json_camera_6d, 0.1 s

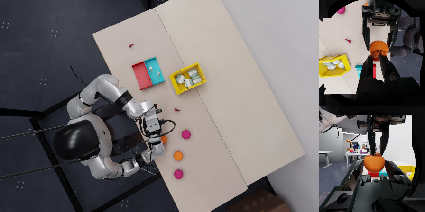R -45 58 924, -24 -96 -18, 97 -24 0, 49. L -42 37 900, 4 20 98, -96 30 -2, 16. Camera 1077, 0 -8 -100
{"right": {"position": [-0.045, 0.058, 0.924], "rotation": [0.038, 0.171, -0.984, 0.971, -0.238, -0.004], "gripper": 0.049}, "left": {"position": [-0.042, 0.037, 0.900], "rotation": [0.294, 0.935, -0.198, -0.955, 0.296, -0.020], "gripper": 0.016}}

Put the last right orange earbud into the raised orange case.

{"right": {"position": [-0.045, 0.058, 0.924], "rotation": [0.040, 0.171, -0.985, 0.971, -0.238, -0.002], "gripper": 0.006}, "left": {"position": [-0.042, 0.037, 0.900], "rotation": [0.294, 0.935, -0.198, -0.955, 0.296, -0.019], "gripper": 0.012}}
